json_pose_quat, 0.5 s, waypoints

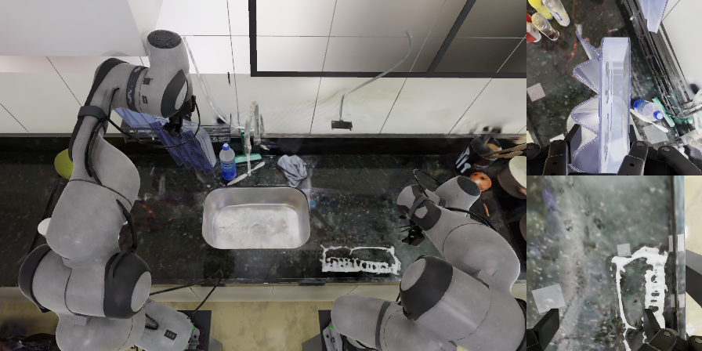R 328 -520 160, 2 12 -99, -99 14 0, 88. L 528 245 491, 13 11 -99, 91 -41 7, 52. Camera -103 9 1257, 52 -1 -86, 0 -100 1
{"right": {"position": [0.328, -0.520, 0.160], "rotation": [0.047, -0.654, 0.754, 0.041], "gripper": 0.088}, "left": {"position": [0.528, 0.245, 0.491], "rotation": [0.010, -0.836, -0.542, -0.083], "gripper": 0.052}}

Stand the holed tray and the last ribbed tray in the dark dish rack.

{"right": {"rotation": [0.046, -0.654, 0.754, 0.041]}, "left": {"position": [0.646, 0.233, 0.524], "rotation": [-0.034, -0.726, -0.672, -0.142], "gripper": 0.012}}
